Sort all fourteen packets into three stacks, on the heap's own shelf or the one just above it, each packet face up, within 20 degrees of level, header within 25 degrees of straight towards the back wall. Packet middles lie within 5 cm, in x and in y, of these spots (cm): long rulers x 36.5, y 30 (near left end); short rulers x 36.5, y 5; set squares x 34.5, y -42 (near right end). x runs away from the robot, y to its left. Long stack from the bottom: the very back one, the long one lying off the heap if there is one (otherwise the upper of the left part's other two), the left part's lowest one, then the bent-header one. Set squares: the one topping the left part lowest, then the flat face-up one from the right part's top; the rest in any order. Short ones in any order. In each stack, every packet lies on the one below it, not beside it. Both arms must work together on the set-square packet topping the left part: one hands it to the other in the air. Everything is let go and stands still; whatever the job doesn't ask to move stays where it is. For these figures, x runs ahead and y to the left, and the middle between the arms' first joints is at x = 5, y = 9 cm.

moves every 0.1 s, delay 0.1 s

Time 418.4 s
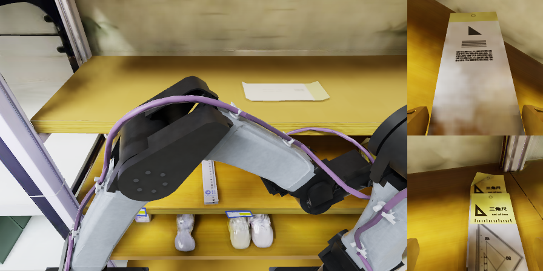C541 R613611347516539591598503482092 L546611351503548588585453523073

R455513505501505516500 L504493493496505476500
R469511502500505513500 L506494495496504481500
R471511501500505513500 L505494496496504480500
R469512500500506514500 L502494495496505479500
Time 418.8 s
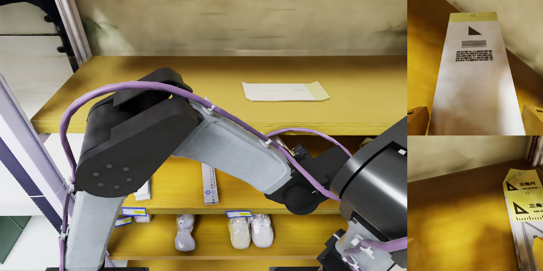C541 R600611350512540591597513482092 L545609349513548587577440521073

R459516501501504516500 L497495494495506478500
R458512502502506519500 L497491494494507475500
R460507503502508522500 L498488494493508473500
R470503502502508519500 L500489497494507475500
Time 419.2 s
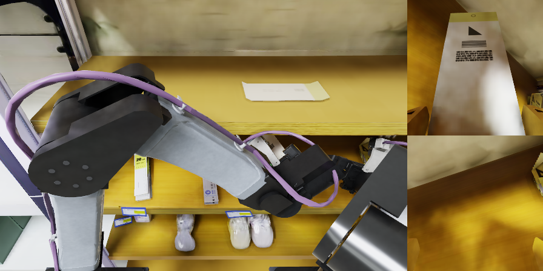C541 R586613351506539592595526483092 L541607346525548584569430519073

R472503501500510523500 L498489498493508474500
R471506500498510528500 L496490498493510472500
R465506499498509531500 L492490496492511470500
R467507497497510533500 L493486496491512468500
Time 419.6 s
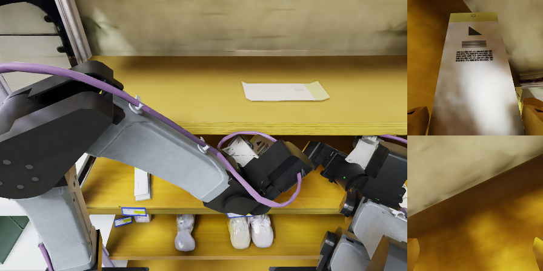C541 R573607355500532595589544485092 L535606345538546580556420520073

R471508496496511532500 L496483494491513466500
R474508496495511531500 L496483492491513465500
R476511496493512530500 L496484489491514466500
R478512495492512529500 L496483488492514466500
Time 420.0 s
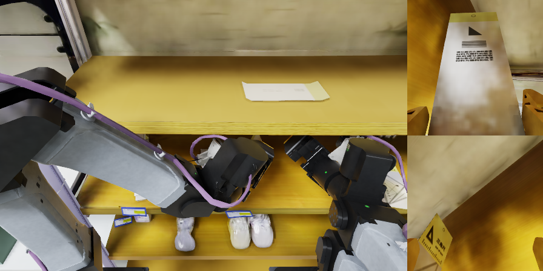C541 R559604355491530595572567485092 L528605344554542573537410524073

R478511495491512529500 L494483486491514466500
R478507495491513529500 L492482485491514465500
R478503495492514528500 L488484481489514465500
R478498496492514527500 L485486478488515465500
